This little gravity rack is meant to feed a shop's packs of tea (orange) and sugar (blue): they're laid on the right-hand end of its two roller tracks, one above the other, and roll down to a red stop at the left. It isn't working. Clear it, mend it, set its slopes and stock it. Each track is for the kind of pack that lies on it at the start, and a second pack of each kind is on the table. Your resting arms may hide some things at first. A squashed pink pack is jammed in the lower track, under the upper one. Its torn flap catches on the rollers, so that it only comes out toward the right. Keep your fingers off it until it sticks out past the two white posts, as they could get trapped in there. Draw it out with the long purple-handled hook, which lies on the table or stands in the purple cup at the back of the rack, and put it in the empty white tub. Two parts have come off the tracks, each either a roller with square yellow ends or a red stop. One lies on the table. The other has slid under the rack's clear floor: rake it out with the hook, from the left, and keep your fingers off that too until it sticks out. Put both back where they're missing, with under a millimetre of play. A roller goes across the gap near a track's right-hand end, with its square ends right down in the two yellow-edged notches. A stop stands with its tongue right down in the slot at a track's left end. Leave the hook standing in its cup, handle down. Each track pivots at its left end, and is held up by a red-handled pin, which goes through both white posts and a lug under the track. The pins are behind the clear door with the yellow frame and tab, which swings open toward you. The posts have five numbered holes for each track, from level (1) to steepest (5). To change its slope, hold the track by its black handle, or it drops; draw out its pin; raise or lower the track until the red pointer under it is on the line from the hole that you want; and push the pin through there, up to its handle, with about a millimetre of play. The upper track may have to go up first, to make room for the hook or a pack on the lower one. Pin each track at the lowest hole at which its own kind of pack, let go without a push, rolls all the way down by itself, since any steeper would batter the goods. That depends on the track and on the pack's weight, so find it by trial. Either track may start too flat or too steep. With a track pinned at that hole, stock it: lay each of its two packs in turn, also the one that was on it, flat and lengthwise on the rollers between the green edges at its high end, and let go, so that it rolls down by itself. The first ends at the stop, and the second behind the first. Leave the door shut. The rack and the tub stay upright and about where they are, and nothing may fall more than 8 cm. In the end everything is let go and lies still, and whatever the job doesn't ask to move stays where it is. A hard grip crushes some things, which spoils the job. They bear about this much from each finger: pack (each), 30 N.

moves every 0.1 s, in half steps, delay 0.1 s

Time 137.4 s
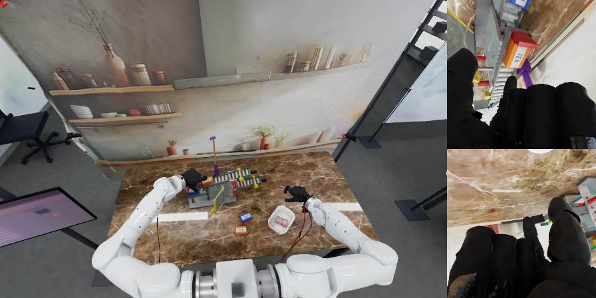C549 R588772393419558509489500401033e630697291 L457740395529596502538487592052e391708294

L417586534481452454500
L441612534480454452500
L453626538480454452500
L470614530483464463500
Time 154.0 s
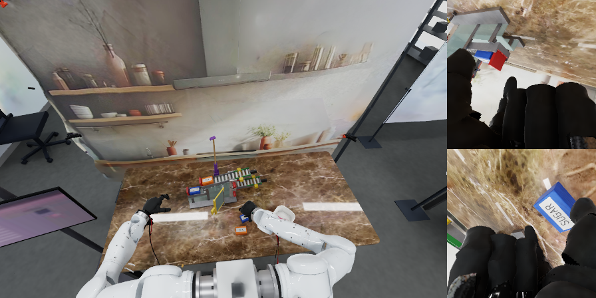C549 R533794376492600497539500408061e613722303 L411771379579558521474500597054e387713264

hold
hold
R502512500500498500500
R502524500500496500500
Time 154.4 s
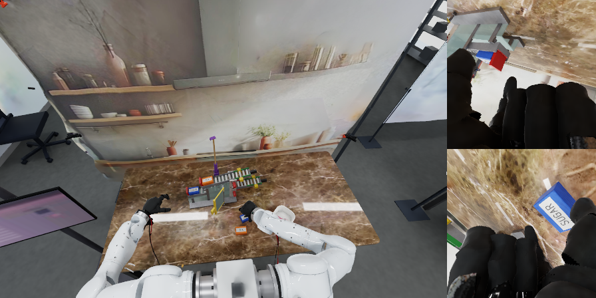C549 R533794377492600497540501408061e612722303 L411771379579558521474500597054e387713264

R504534498
R502536498
R502530498498500498493
R502524498498500500493
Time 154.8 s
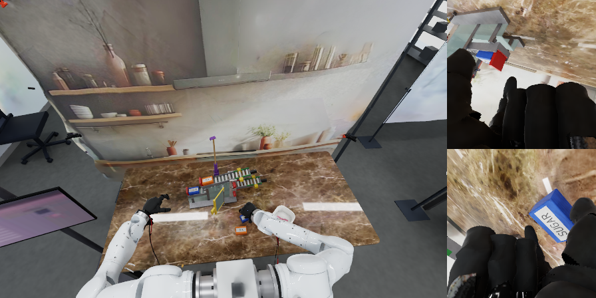C549 R534799377492600497541501409060e611723303 L411771379579558521474500597054e387713264

R502512500500500500460
R502508498500500500460
R500504498500500500465
R502504498500500500465
